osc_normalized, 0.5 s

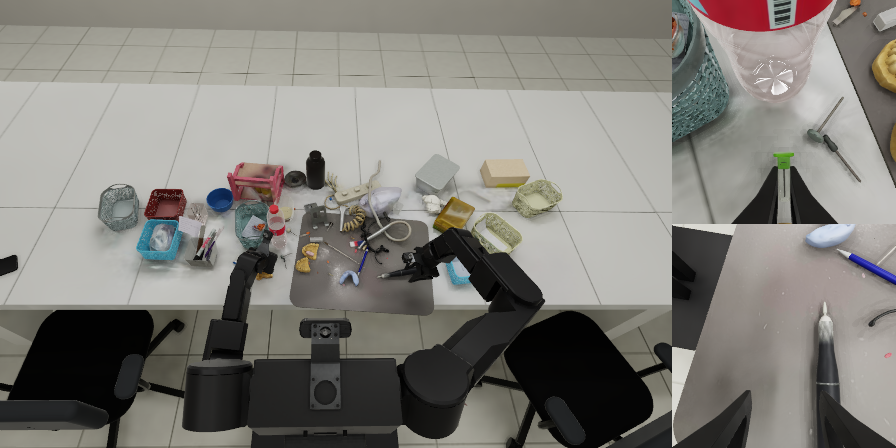R 440 -286 83, -9 50 -86, 99 17 0, 45. L 531 196 34, 56 -24 -79, -38 -93 1, 8. Camera -140 4 1212, 57 -3 -82, -2 -100 3

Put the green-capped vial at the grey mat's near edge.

[0.000, 0.000, 0.000, 0.000, 0.000, 0.000, 0.09, -0.004, -0.018, 0.002, 0.000, 0.000, -0.008, 1.00]
